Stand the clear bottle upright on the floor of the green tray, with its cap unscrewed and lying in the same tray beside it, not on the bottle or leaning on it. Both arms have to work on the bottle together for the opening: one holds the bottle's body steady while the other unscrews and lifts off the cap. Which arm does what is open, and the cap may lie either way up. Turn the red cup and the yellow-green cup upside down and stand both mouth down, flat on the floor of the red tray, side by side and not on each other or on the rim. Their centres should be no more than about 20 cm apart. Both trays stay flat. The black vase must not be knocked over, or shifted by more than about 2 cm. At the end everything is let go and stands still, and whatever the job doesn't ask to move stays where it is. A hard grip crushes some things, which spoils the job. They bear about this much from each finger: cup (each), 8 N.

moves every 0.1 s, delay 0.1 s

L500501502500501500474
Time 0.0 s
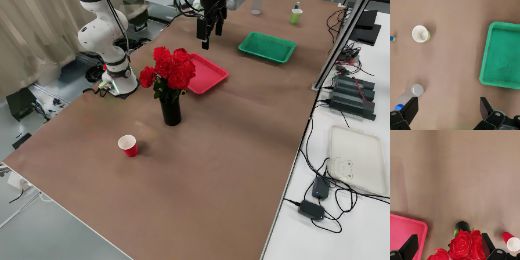C554 R511600409501600498448499414088e413550477 L643605640498600503460502408088e548550705

L500502504500501500474
L501509517500506500478
L501516529500510500488
L499527550499516499500
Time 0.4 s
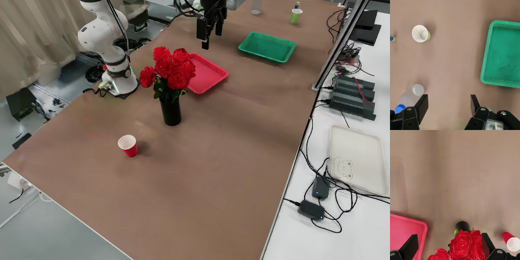C554 R511600409501600498448499414088e413550477 L644606641497600503458502409063e548550705

L496535566498520498500
L489542579498524498500
L482546584498526498500
L473550585497528498500
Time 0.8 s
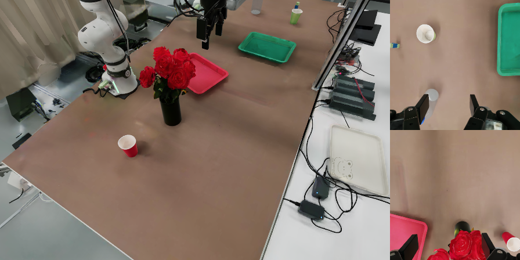C554 R511600409501600498448499414088e413550477 L647617659498600504441501419062e541548711

L468552583497528498500
L462555581497529498500
L458557580498529498500
L456556576498528497500
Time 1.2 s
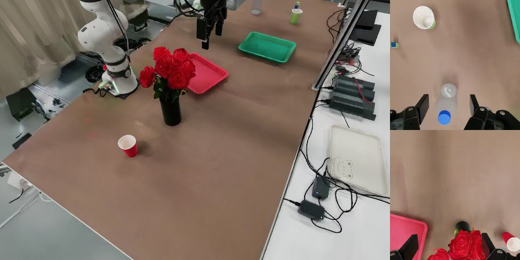C554 R511600409501600498448499414088e413550477 L641634685497600502421499438062e529546719

L456555572498528497500
L460545558498523497500
L466535545499519497500
L476520527499514497500
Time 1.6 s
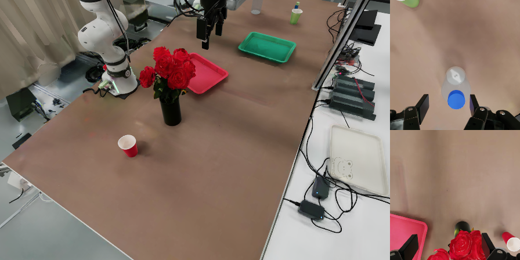C554 R511600409501600498448499414088e413550477 L631650707497600500409498459062e519547725

L485510514500510497500
L492502506500506497500
L496499503501504498500
L498498503501503498500
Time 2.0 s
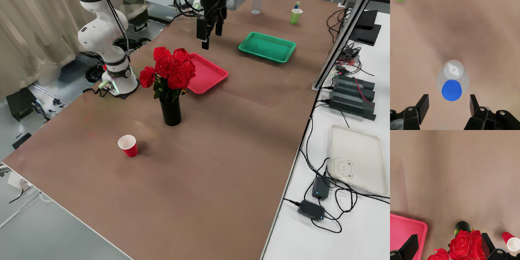C554 R511600409501600498448499414088e413550477 L626655712499600499406498467062e514548727

L499498503
L499498502
L498498502
L498498502
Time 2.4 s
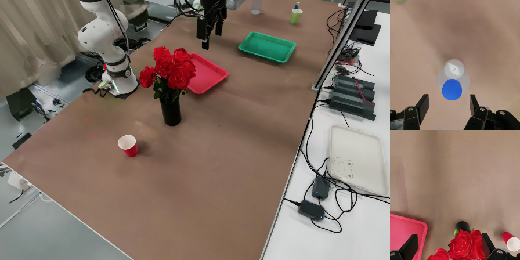C554 R511600409501600498448499414088e413550477 L626655712499600500405499468062e513548727

L498499501
hold
hold
hold
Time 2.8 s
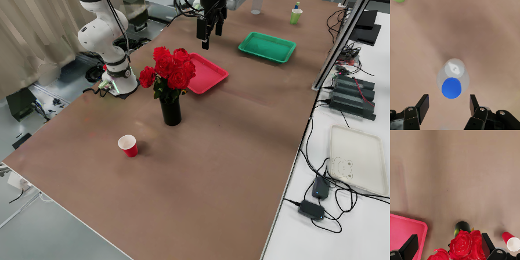C554 R511600409501600498448499414088e413550477 L626654712500600500405500469062e512548728

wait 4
L501503499
L501506499
L501519500
L500530500
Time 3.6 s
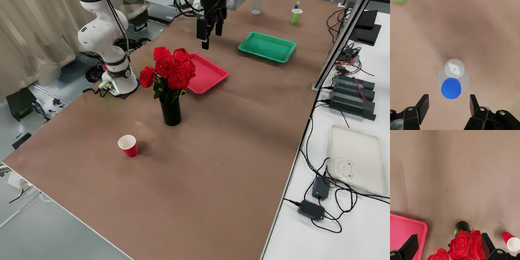C554 R511600409501600498448499414088e413550477 L626655712501600500405501469062e512548728

R501501501 L500537501
R502501503 L500540501
R508506514499499498500 L501530501
R514512525498498496500 L502520500
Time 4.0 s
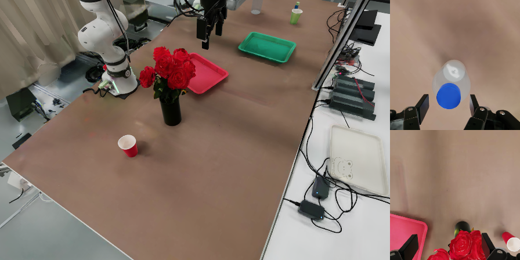C554 R512600409502600498448499414088e413550477 L625664712501600500405501469062e515548727

R525521547496497492500 L503509500500499501460
R531528565494496489500 L503504500500499501460
R535533582493495487500 L502501501500499501460
R536536591493494486500 L502501501500499501460
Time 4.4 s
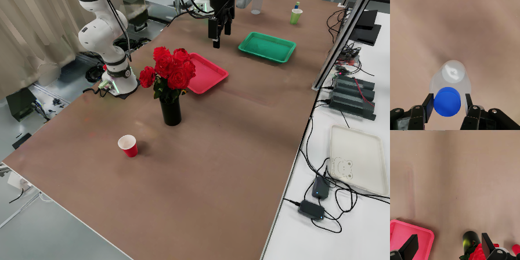C554 R525607424511599494453500412088e411549482 L625668712501600500405500469039e518547727

R536537592493494485500 L502499500500499501462
R537538590492494485500 L502498500500500501463
R538538586492495485500 L502486499500500501463
R539538584492495485500 L502473498
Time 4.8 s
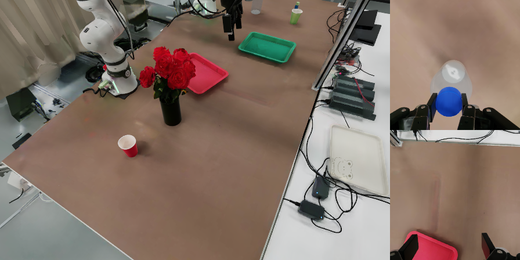C554 R542619454527596489460501408088e407548489 L625668712501600500405501469038e517547727

R539538582492495484500 L500459488500503501490
R541538581493494484500 L498448478500507501490
R541539580494494484500 L494451456500513501490
R541540579495494484500 L491458439500518501490
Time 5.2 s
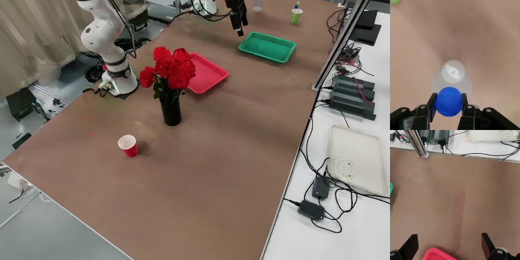C554 R554628477542590485466500406088e410548491 L626659709501600500404501474038e515548728

R538542579496494484500 L488469423500522502490
R536543579496494484500 L487477414499525502490
R532543579497494485500 L487482410499526503490
R530543579498493485500 L488485409499527504490
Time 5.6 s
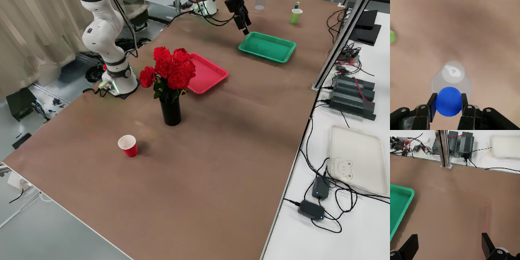C554 R566643506559579482474498404088e421552492 L623649684504600500400504500038e514548729

R529541578499493484500 L489489406500527504490
R528540577499494483500 L490493404500527505490
R525541577499494483500 L490498399501527505490
R524542577499494483500 L490501396501527505490
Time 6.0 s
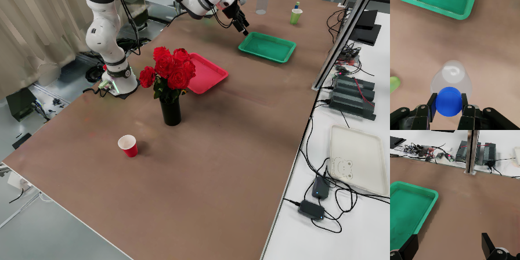C554 R571655527570570485480499402088e433557495 L619646660504600500403504526038e520547725

R523541576499494483500 L489506392501527505490
R524541576499494482500 L489509388501527505490
R524541577499494482500 L489513385500527505490
R524542578499494482500 L490515382500527505490
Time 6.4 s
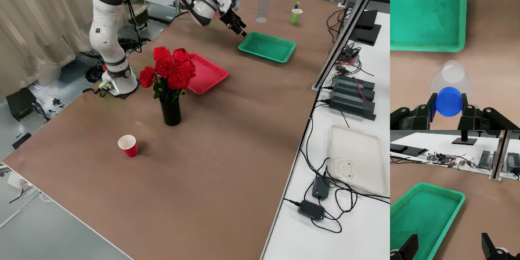C554 R575670553583555490489499401088e445568505 L613647626504600500417503556038e533547712

R525540576500495482500 L491520386500526505490
R526538574500495483500 L493523390500525505490
R529531560501496486500 L497532410501520504490
R532524548501496489500 L500539428501516503490
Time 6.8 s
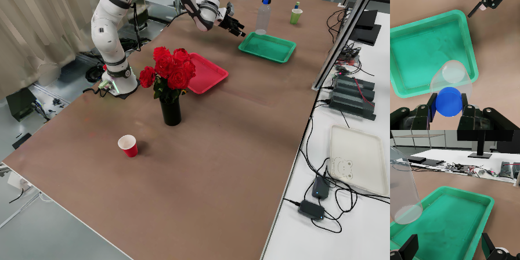C554 R579681573590542494494499400088e454579515 L609652598502600499432502574038e543551697

R542514529501498492500 L503540453501510503490
R550506516501499494500 L505537470501506502490
R552500507500499496500 L506524484500503502490
R550500503 L504512490
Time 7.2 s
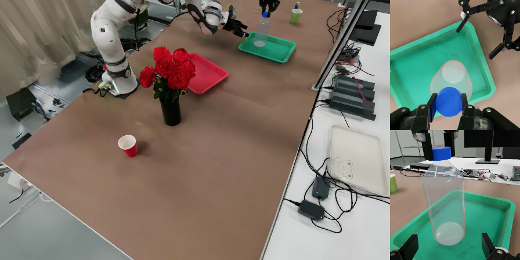C554 R590686582594535496495501400088e460593520 L608665584500600500441500581038e552557685

R538502502 L503502493
R526503502 L502498495
R515503503 L502498496
R508503504 L501499497
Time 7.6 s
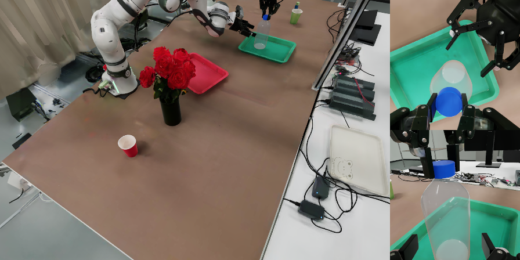C554 R598686582594534496496501400088e464599520 L608666583500600500441500581038e553558683

R505502503 L501499497
R503501503 L501500497
R503501503 L500500498
R502501502
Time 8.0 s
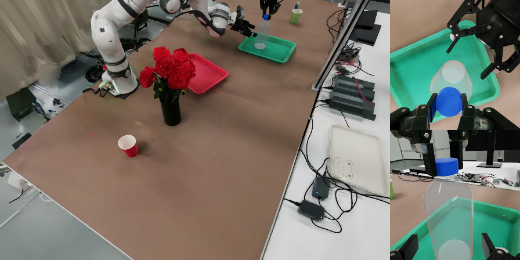C554 R599686583594534497497501400088e464601520 L609665583500600499441501581038e553559683

hold
hold
hold
hold
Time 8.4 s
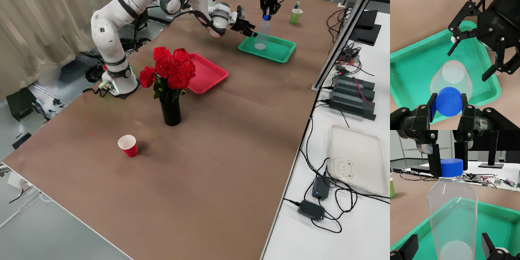C554 R600686583594534498498500400088e464602520 L609666582500600499442500581038e554559683

hold
hold
hold
hold
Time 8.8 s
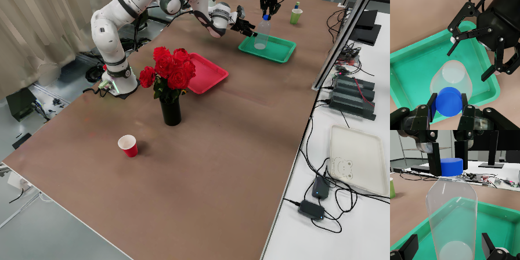C554 R600686583594534498497500400088e464602520 L609666582499600500442500581038e554559683

R504500499 L500501500
R508500499
R516500500 L500503500
R523501501 L500506500
R527502501 L500507500
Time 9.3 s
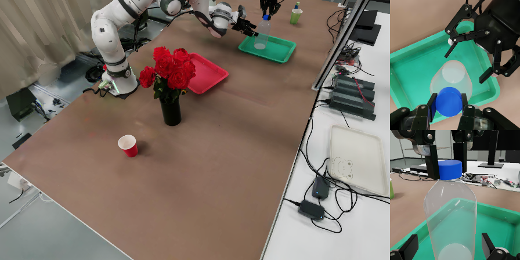C554 R603686582594535497497500400088e465604520 L609666582499600500442500581038e554559683

R529503502 L500508500
R528504502 L500506500
R527504503 L500504499
R520503503 L501503499
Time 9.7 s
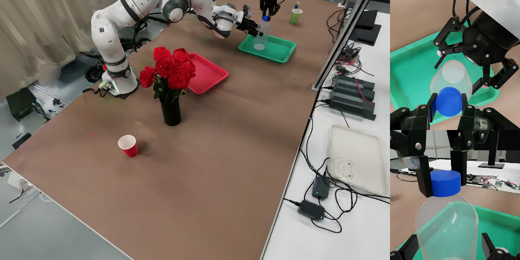C554 R609686582594535497497500400088e467611520 L608667583499600501442499581038e554559682

R514503504 L501502499
R508502504 L501502499
R505501504 L501502499
R500500503500500500460 L501502499
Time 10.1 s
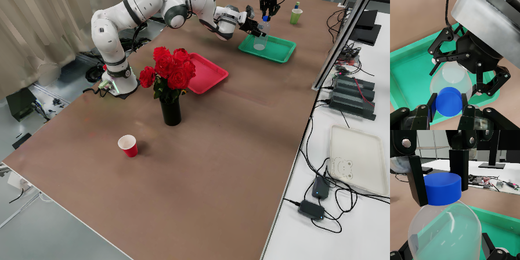C554 R613686582594535497497500400088e468617520 L609667583499600500442499581038e554559682

R497500502500500500460 L500502500
R495500501500500500460
R493500500500500500460
R493500500500500500460 L499501501500491499490
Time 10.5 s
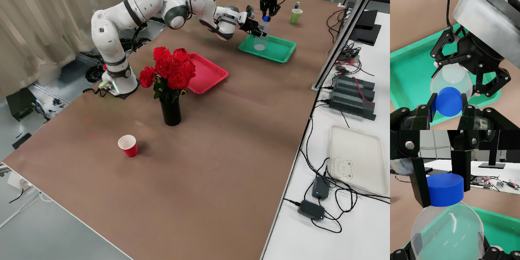C554 R614686582594535497497500400080e468618520 L609668582499600500442499581038e555560682

R493500500500500500460 L499501501500483499490
R493500500 L499501501500464499490
R493500500 L499501501501448499490
R493500500 L499501501501437499490
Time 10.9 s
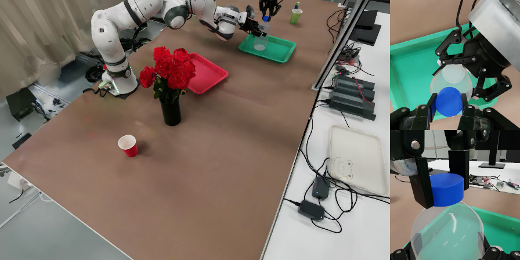C554 R613686582594535497497500400079e468617520 L609668582499600500426500568038e554559682

R494500500 L500501501500431500490
R494500501 L500501502500429500490
R495500502 L501501503500428500490
R496500502 L502500503500428500490
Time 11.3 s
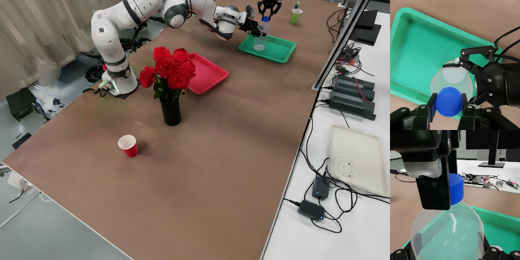C554 R613686581593535497497501400079e468616520 L608668582500600499400500507038e553559681

R497500502 L503500503500428500490
R497500502 L503499503500427501490
R498500502 L503497504500427501490
R498500503 L504498504501427501490
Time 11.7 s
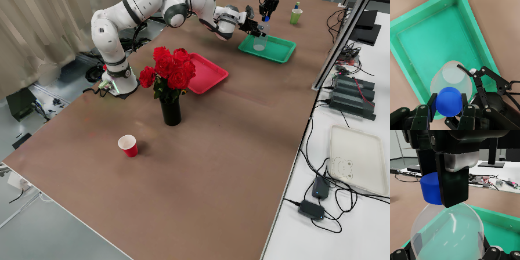C554 R612686581593535497497501400079e468615520 L608667582500600499421500439038e551559681

R498500503 L504499504501427501490
R498500503 L504500504502430501490
R499500502 L505498503502434500490
R499500502 L505494503501451500490
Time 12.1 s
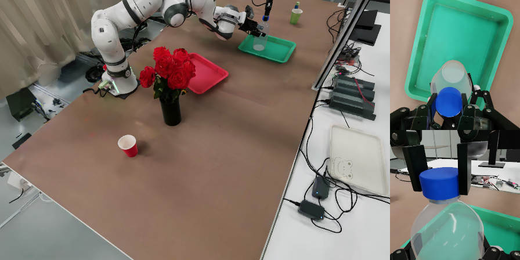C554 R612686581593535497497500400079e468615520 L607666582500600499489499401038e550559681

R499500502 L505489503501466500490
R499500502 L505482503501480501490
L505475503501488501490
L506474502501493500490
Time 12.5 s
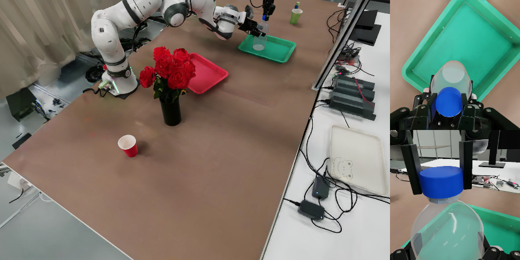C554 R612686582593535497497500400079e468615520 L607665582500600500513500401038e549559680

L506476501500495500490
L504483501501496500490
R502500498 L499489501501497501490
R503500497 L497492501501497501490
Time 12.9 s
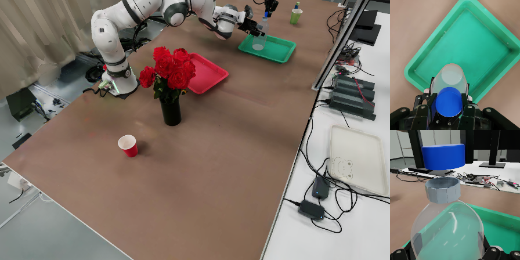C554 R611686583594535497497500400079e468615520 L609661582501600499516499401038e549558681

R503500497 L496492501501497501490
R503500498 L496492501501497501490
R503500498 L496493500
R502500498 L497494500
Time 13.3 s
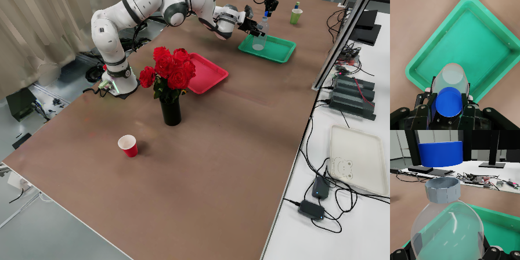C554 R611686582594535497497500400079e468615520 L609660583501600500518500402038e549558681

R502500499 L498497500
R502500499
hold
hold
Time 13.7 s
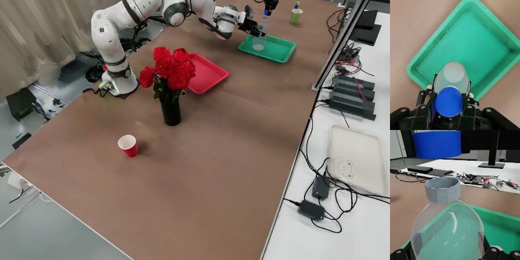C554 R612686582594535497497500400079e468615520 L609659583500600500519500402038e549558682

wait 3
R500500501 L504502498
L509502496
L529505487500497500490
L549508477500495500490
R500500501500500500514 L569518467501493500490
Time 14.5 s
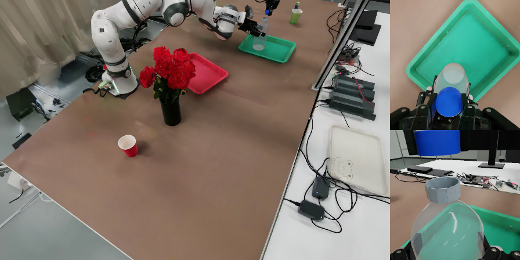C554 R612686582594535497497500400079e468615520 L613658581501600500522499402038e551561679

R500500501500500500509 L581528461501492501490
R499500500500500500509 L571547463501493501490
R497500500 L558562466500495501490
R487500499 L536572475
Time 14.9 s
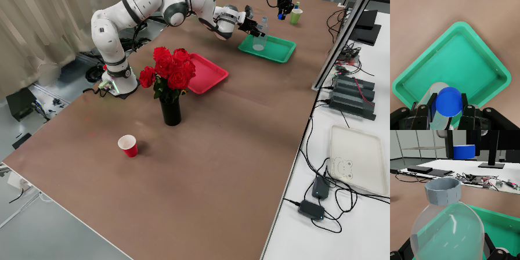C554 R612686582594535497497500400088e468614520 L632667574500600501530500404038e560572668

R476500498 L521573481
R457499498 L514571486
R443495497 L510568489
R430490496 L509567491
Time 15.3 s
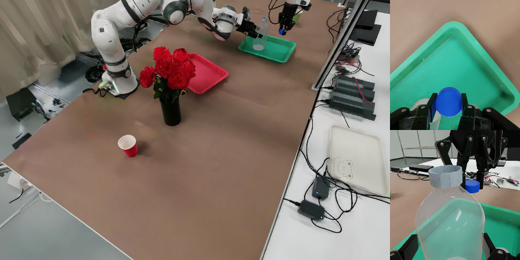C554 R607689583594535498498501400088e467611520 L635686571499600502531502405038e566583661

R422488493 L507567492
R427487489 L506561493
R435487486 L506554494
R453488484 L506539494
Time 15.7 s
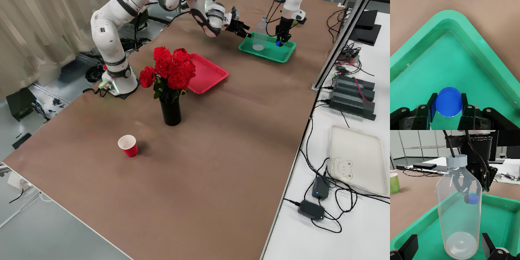C554 R590689586593536498498501400088e462597521 L636705571500600503531503405038e568591657

R468488485 L506527493
R480489487 L506516493497501500490
R487491490 L506510493497501500490
R490492492 L506507493497501500490
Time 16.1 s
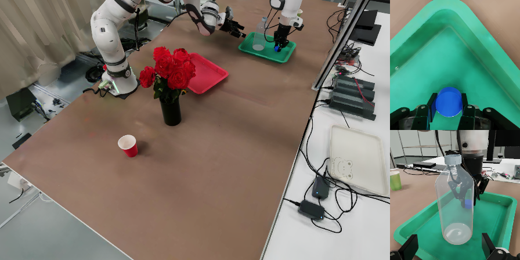C554 R582688584593536498497501400088e458589521 L636713571500600503531503405038e569595656

R492492493 L506506493497501500490
R493493494 L506506494497501500490
R495495496 L506507494
R497497498 L505507494
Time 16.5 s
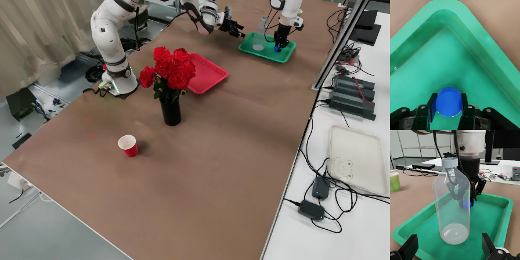C554 R580686582594535497497500400088e457587520 L636713570500600502531502405038e570596656

L505506496
L504505497
R501502501 L503502499
R502502502
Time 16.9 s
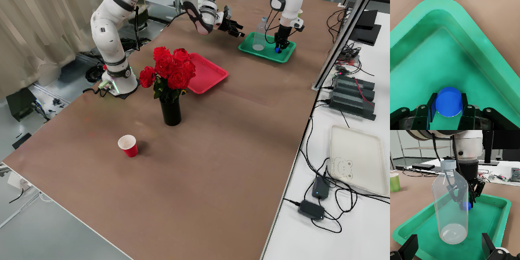C554 R579686582594535497497500400088e457586520 L637715570500600500531500405038e571597656

R502501502
R502501502
R502501502
R502501502
